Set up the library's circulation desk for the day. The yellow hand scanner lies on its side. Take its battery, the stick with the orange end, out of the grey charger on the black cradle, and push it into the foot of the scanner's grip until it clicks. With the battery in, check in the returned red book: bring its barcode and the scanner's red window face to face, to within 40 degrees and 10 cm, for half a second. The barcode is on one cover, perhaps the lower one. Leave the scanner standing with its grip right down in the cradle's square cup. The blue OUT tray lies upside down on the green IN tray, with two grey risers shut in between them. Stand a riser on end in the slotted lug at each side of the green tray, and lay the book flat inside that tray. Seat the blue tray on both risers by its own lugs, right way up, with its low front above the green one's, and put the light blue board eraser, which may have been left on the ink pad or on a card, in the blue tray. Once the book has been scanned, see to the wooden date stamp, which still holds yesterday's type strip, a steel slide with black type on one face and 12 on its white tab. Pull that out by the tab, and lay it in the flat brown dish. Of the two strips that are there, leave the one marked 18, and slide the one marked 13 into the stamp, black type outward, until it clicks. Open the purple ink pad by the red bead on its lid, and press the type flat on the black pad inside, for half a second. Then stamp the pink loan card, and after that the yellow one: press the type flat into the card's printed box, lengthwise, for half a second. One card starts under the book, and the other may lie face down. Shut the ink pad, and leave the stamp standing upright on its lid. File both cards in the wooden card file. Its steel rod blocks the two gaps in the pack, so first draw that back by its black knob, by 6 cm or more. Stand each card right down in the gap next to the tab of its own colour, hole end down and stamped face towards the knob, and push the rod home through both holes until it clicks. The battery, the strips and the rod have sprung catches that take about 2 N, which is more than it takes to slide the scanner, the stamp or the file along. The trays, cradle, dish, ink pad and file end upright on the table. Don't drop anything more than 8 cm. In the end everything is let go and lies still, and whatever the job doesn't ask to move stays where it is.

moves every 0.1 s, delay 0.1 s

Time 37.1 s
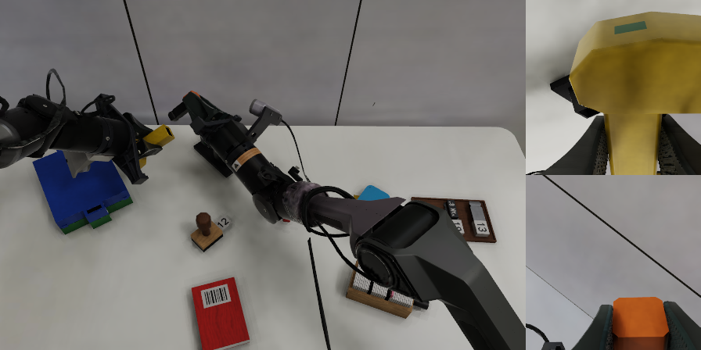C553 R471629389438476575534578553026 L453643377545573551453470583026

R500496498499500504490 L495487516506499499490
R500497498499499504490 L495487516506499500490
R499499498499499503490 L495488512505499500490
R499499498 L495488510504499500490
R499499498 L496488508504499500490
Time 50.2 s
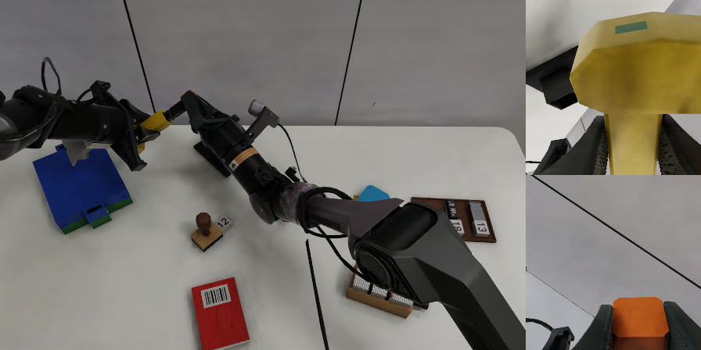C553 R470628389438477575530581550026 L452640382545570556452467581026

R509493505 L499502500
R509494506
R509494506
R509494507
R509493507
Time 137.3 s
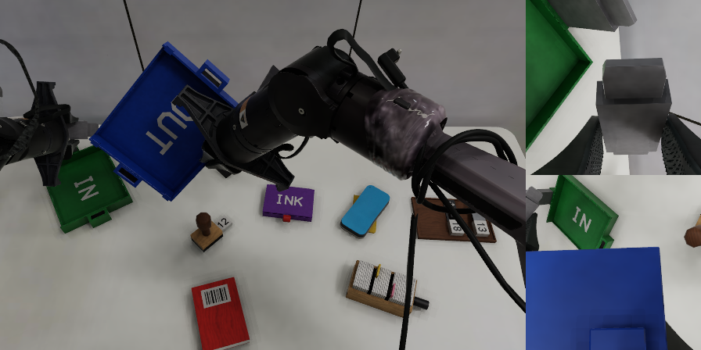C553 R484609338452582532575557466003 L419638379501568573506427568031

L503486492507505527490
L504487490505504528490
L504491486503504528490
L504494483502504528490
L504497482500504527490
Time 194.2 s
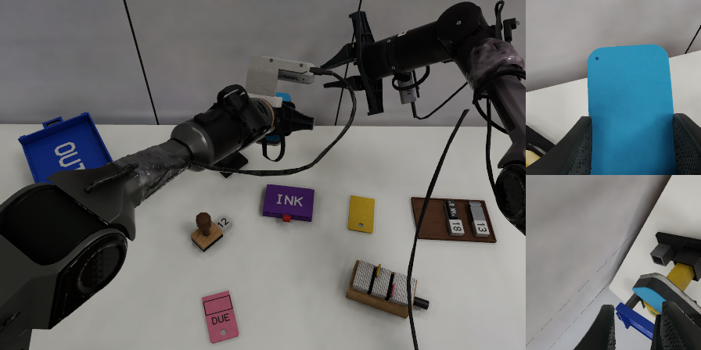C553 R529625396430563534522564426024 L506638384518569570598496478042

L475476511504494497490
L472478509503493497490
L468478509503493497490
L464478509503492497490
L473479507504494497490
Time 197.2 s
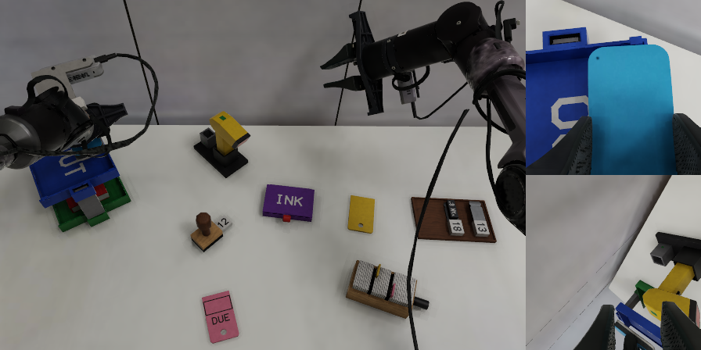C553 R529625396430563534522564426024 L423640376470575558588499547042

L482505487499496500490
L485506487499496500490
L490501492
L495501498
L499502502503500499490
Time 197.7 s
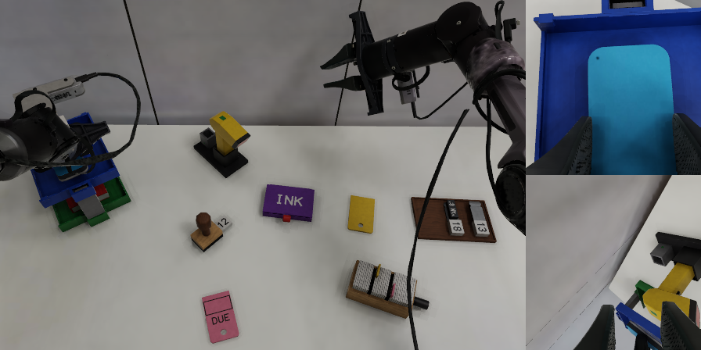C553 R529625396430563534522564426024 L415645370465578552585502553042

L502503503503501499490
L503504504503501499490
L503504503
L503504504
L504504504
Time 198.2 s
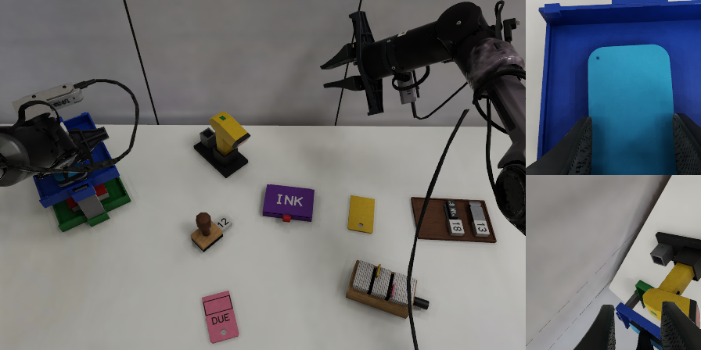C553 R529625396430563534522564426024 L414648370464577552584502555042

L504505504
L504505503
L504504503
L505503502
L505503501
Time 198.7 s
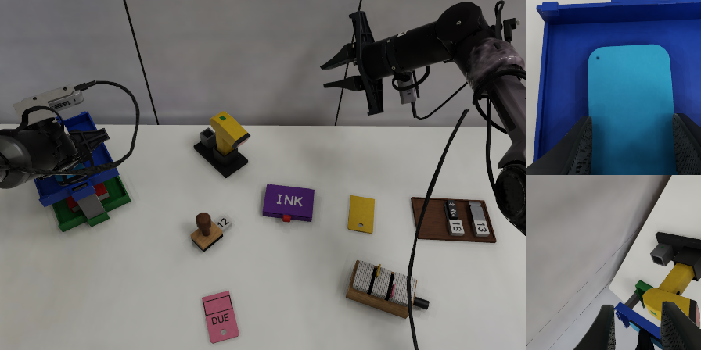C553 R529625396430563534522564426024 L414649370464576554584501555042

L505503501
L505503501
L505503501
L504503500
L504503500
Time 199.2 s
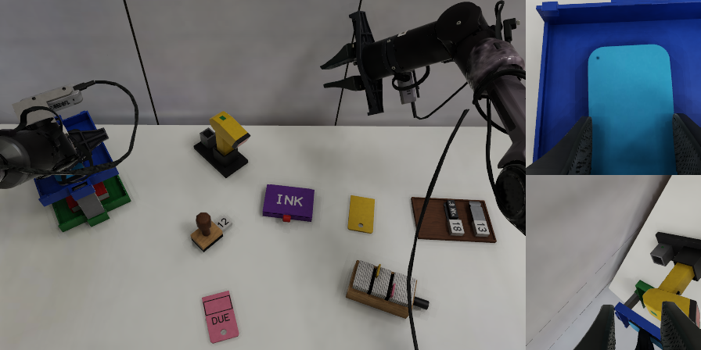C553 R529625396430563534522564426024 L414649371464576554584501554042

L503503500
R500513492499497494540 L503502500499501499528
R500526485499494488540 L503502500499501499528
R500527485499494487527 L503502500499501499524
R503529483499493485508 L505486492500500500505
R506530481499493484500 L510472484
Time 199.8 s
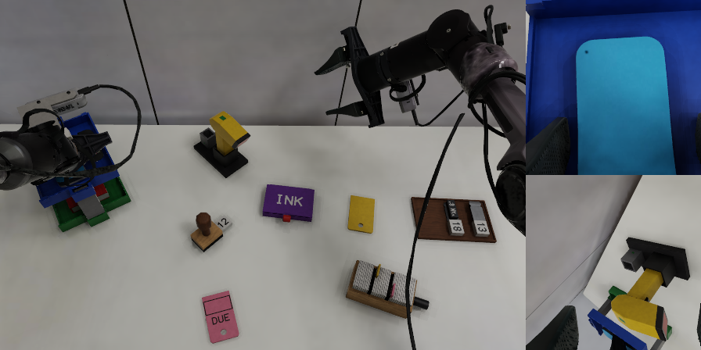C553 R529631391435570528532559426065 L415651370467578554585500552069

R507525484500494486500 L510470483
R508527482501492484500 L505475490
R510530480501490482500 L499484495
R508522487502493486500 L496489498
R510522485502492486500 L496490499
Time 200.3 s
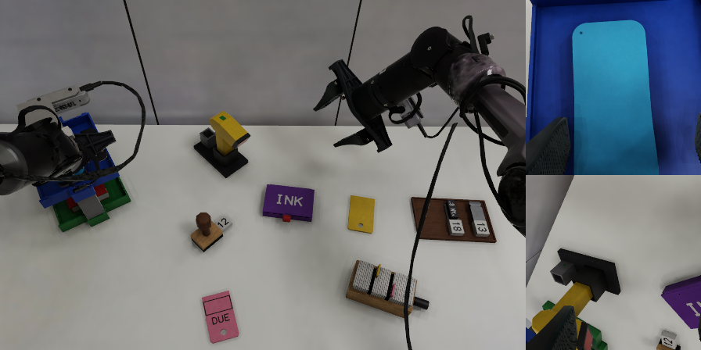C553 R531642381447583517553548430066 L420646366468578554585499552069

R512524482502490484500 L496490500
R514526476501487481500 L496489500
R516527474501485480500 L497491500
R517525473501485481500 L498493501
R518524474501484481500 L499496501
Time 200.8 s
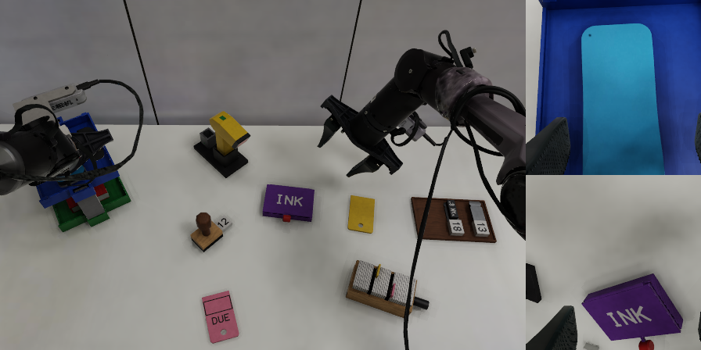C553 R535652369464593508573533441066 L419644366467578554585500553069

R519521475501483482500 L500497502
R519519476501483482500 L500498502
R514512485502488488500 L500499501
R513510488502489489500 L500499501
R512509489502489490500
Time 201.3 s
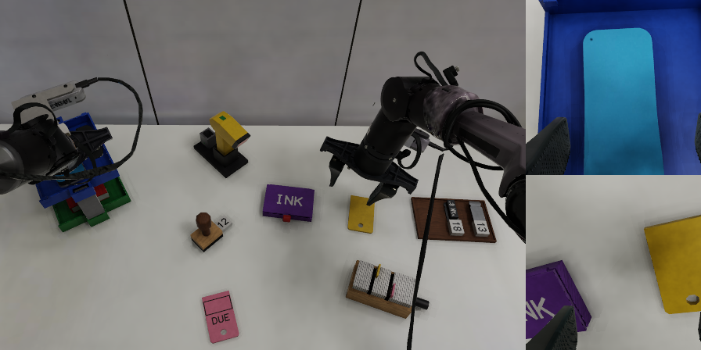C553 R542659358484599500590515458066 L419644366467577554585500553069

R512509488502489490500
R509506493502492493500
R508505495502493494500
R507504497502494494500
R507504497501494495500
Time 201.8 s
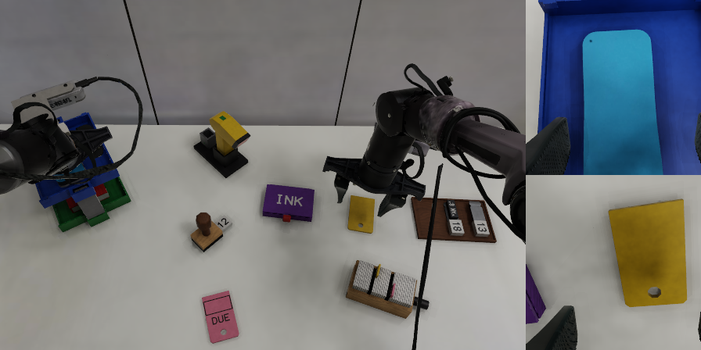C553 R545661352494600498595505470066 L419643366467577554585499553069

R507504497501494495500
R507504497501494495500
R507504496501494495500
R506504496501494495500
R505503498501496497500
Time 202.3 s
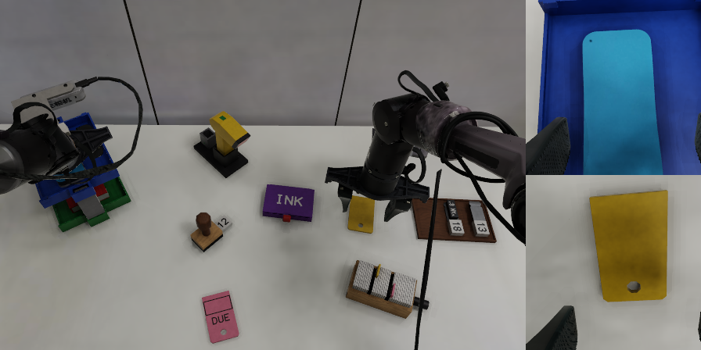C553 R548662349500600497597500477066 L419643366467577554585499553069

R503502501502498498500
R502501503
R501501504
R501501504
R501501504
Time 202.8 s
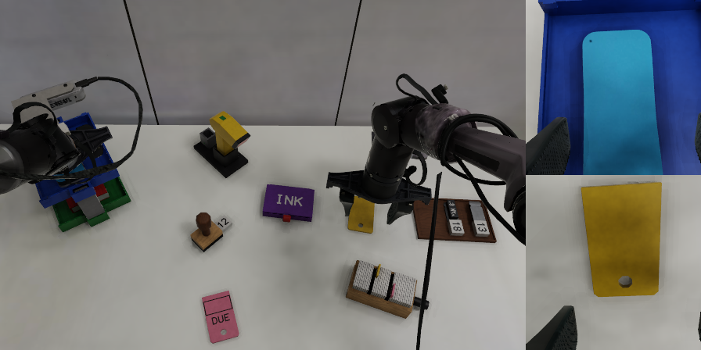C553 R548663348501600497598498480066 L419643366467577554585499553069

R501501504
R501500503
hold
hold
hold
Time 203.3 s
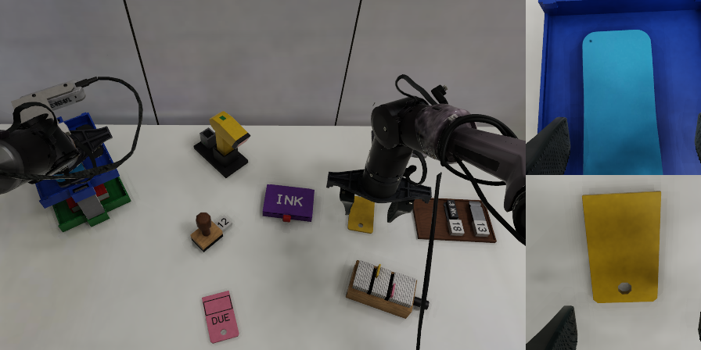C553 R549663349502600498598498480066 L419643366467577554585499553069

R498509502
R496515504
R496515504
R497518502
R498517502
R499516502
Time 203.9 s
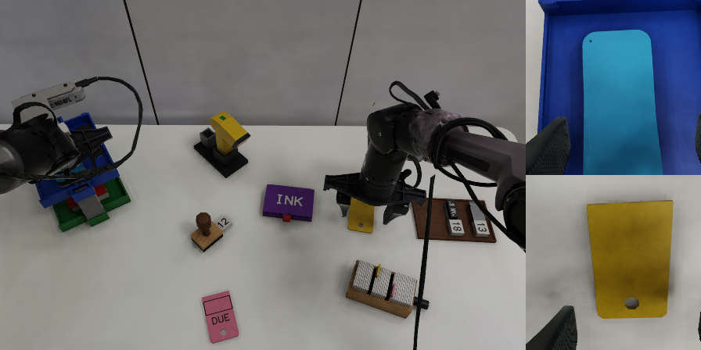C553 R548667350502600499598498480066 L419643366467577554585499553069

R500512500
R500511499
R501512498
R501514498
R501515498
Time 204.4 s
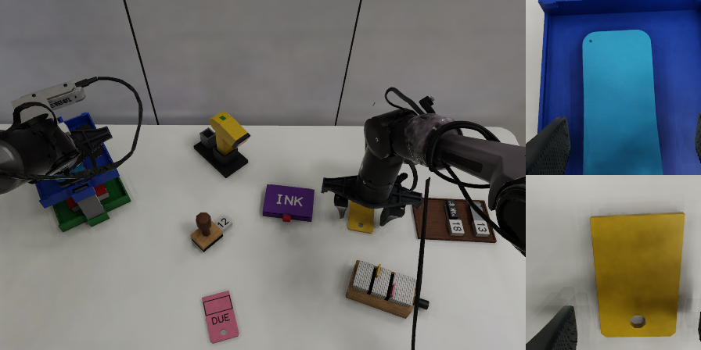C553 R547670351501600500598499480066 L419643366467577554585499553069

R501513497
R501510497
R501508497
R501506498
R501506497
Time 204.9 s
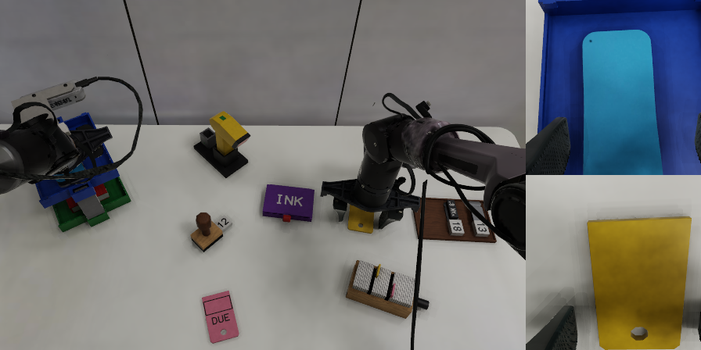C553 R547672351501600500598499480066 L419643366467577554585499553069

R501506497498499499474
R501506497498499499474
R501504498499500500486
R501503498499500500495
R501503498499500500495
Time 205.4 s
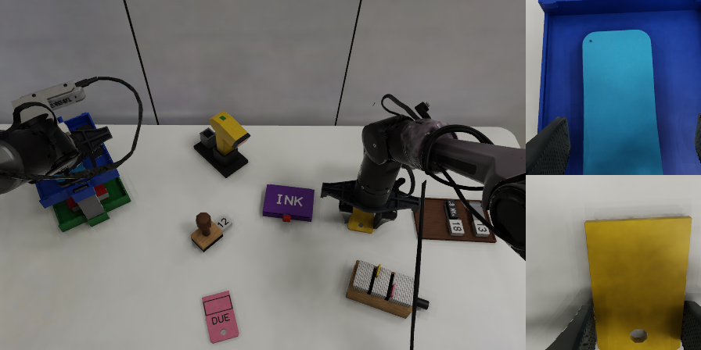C553 R547673351502600500598498481046 L419643366467577554585499553069

R500503498499500500495
R500503499499500500505
R500502499
R500502499
R500502499
R500502499
R500502499
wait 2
R500489499500499500500 L512497491499497493500
R499477499 L524493483498493486500
R499478499501498500500 L523494484498494487500
R498476504506495501500 L528495481496494486500
R495474511512491502500 L531496479495495485500
R494476512512490502500 L529496481496496486500
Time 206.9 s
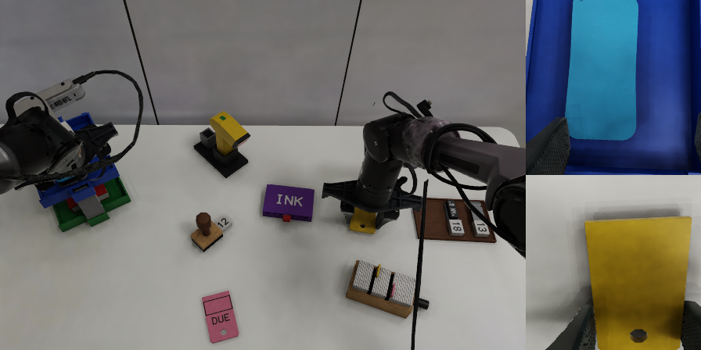C553 R548671350502600499598498483046 L426641361474583549579489560069

R493479514514489502500 L533496480495497485500
R492480514515488502500 L535496479495498484500
R493481513515488502500 L533497479494498485500
R492480513515488501500 L535497478494499485500
R492478513515487501500 L537497477494499484500
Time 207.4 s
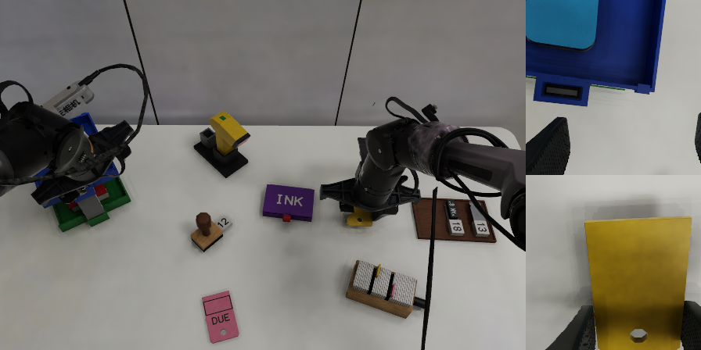C553 R546668352499599512600501497046 L440638353491590543572476565069

R492478513515488501500 L536496478494500485500
R491477513515487502500 L537495477494501484500
R490476512516487502500 L538495476493502484500
R490476511515488502500 L537495477493502485500
R489476511516488502500 L538493476493502485500
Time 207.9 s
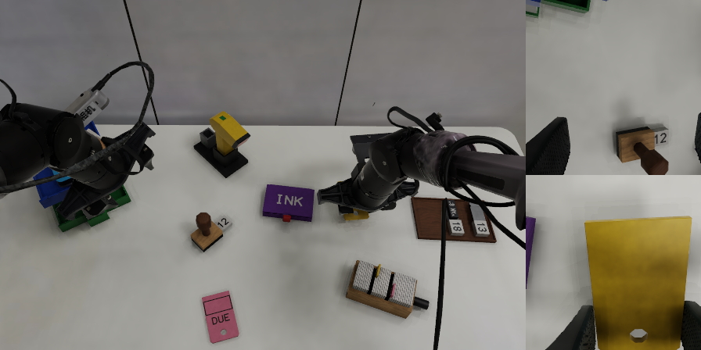C553 R543666354495597525599502513046 L454634346511592536566466567069

R489475511516487502500 L538491475494503484500
R489475510516487501500 L537490476494503484500
R488473509516487501500 L537488476494503484500
R487472508516487502500 L537487476494504484500
R487472508516488502500 L535487476494504485500
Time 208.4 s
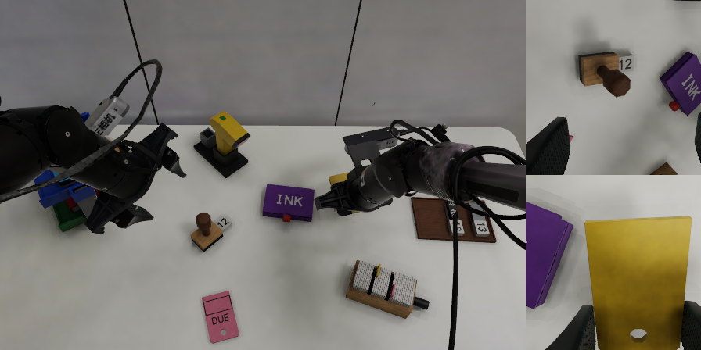C553 R540662355489592538596500529046 L469628337532590529559457568069

R487472507516487502500 L535485475494504485500
R486471506516487502500 L535484475494505484500
R487471505516487502500 L533484475495505484500
R486470504516488502500 L532482475495505484500
R485469503517488503500 L532480474495505484500
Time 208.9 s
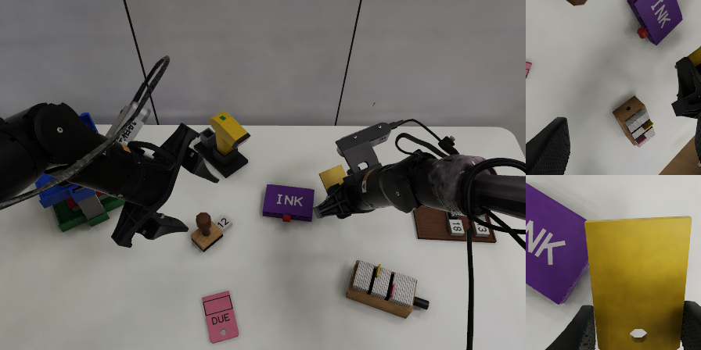C553 R536658355481586548589495544046 L483621329553582521552449568069

R485469502516488503500 L530480475495505485500
R485468501517488503500 L529479475495505484500
R484467500517488503500 L529477474495505484500
R485468500516489503500 L526478475495505485500
R485467498516488503500 L525476474495506484500
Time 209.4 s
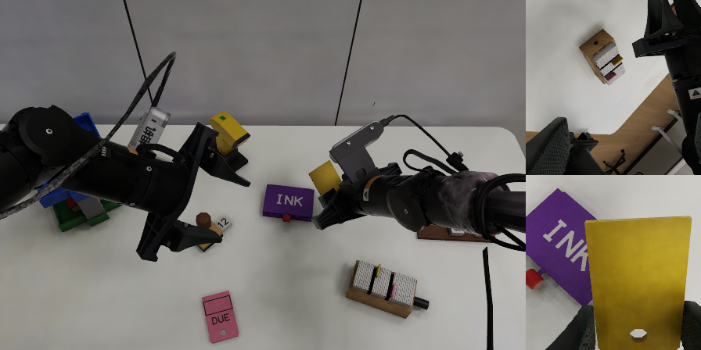C553 R531653354472577557581488557046 L494611320571569513544441568069

R484466496517487504500 L525474474495506483500
R485467496516488504500 L523476475495505484500
R482464493517487505500 L515485483497504490500
R480461489519485504500 L507494491498502495500
R479459485522483504500 L502500496
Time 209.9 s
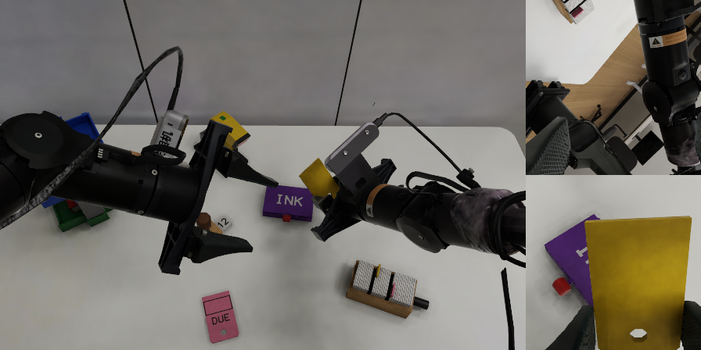C553 R527647350461567563571479567046 L502601313584555507536436568069

R479458482523482504500 L501502497
R480457479524483505500 L500502497
R480456477524483505500 L500502497
R481455474524483506500 L500502498
R482455472524483506500
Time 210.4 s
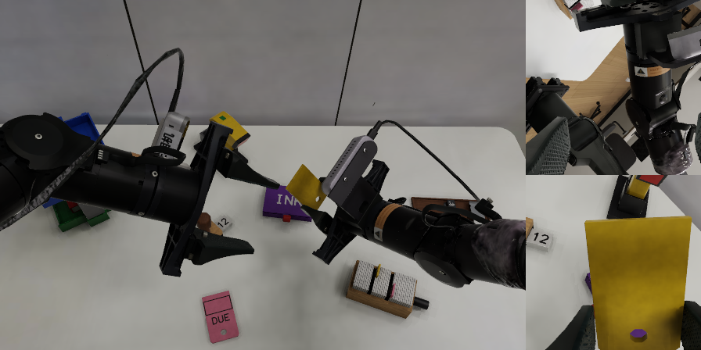C553 R520637342443549566556464575046 L503601312584554506536437568069

R483455469524483506500
R484455466524483507500
R486456465523485507500
R489459467521487507500
R491464471518489507500
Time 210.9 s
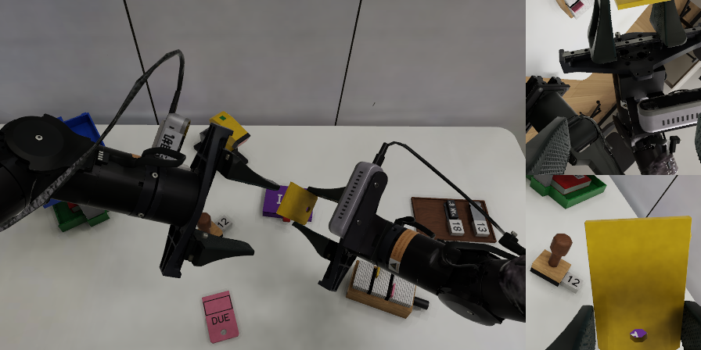C553 R515626329427529562542448574046 L503601312584554506536437568069

R494468476516491507500
R495471480513492506500
R496473483512494505500
R497475485510495505500
R497478487509496505500
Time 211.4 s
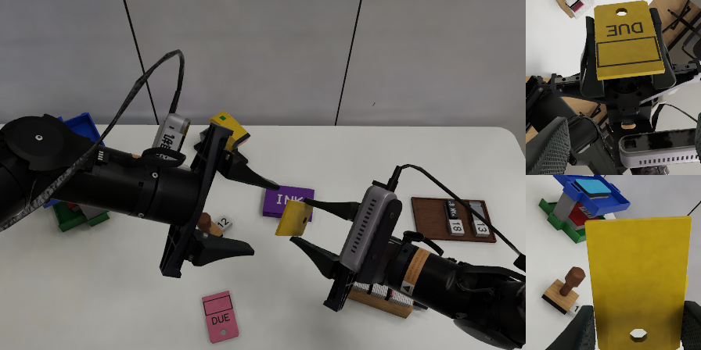C553 R513620321420517557537439570046 L503601312584554506536437568069

R497479489508496505500
R498479489508496505500
R498478489508496505500
R498479490508497504500
R499481493507498504500
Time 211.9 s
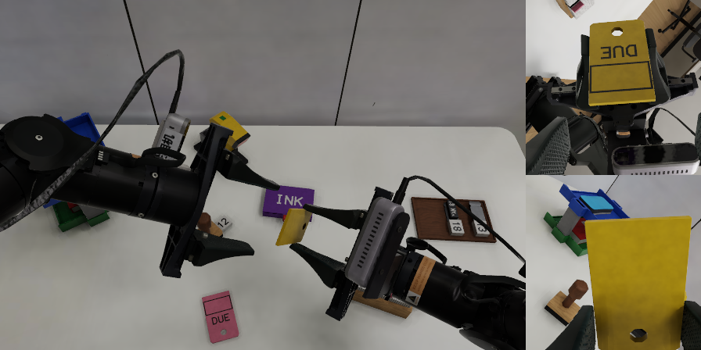C553 R513618317417512555536437569046 L503601312584554506536437568069

R499483495506498503500
R499484496505498503500
R499484497504499503500
R499484497504499504500
R500487498503499503500
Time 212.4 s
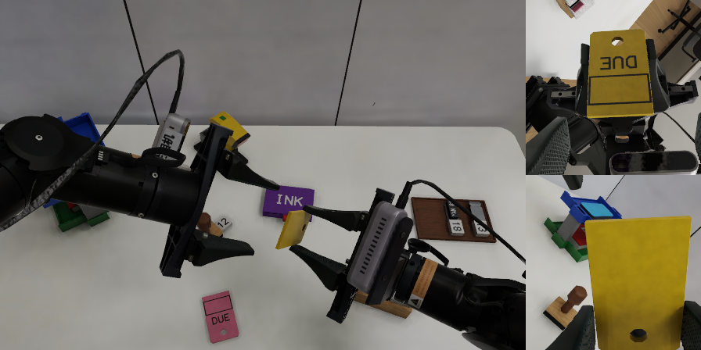C553 R512616316416510554536435567046 L503601312584554506536437568069

R499492499502499502500
R499496500
R499498500
hold
hold
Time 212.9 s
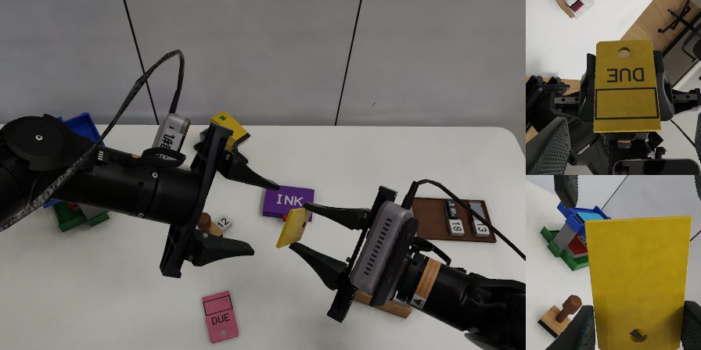C553 R512614315416507553536434566046 L503601312584554506536437568069

hold
L507505500
L512509501
L515511502
L511510504
L510510504
L510509504
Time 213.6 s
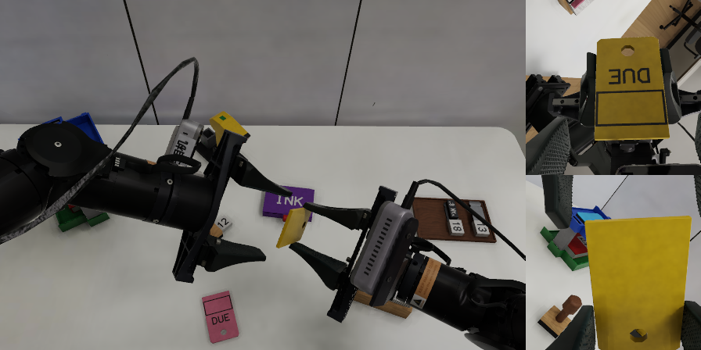C553 R512614315416507553536434566046 L506603311584553504537436568069

L510509504
L510509504
L509509503
L509509503
L508508503
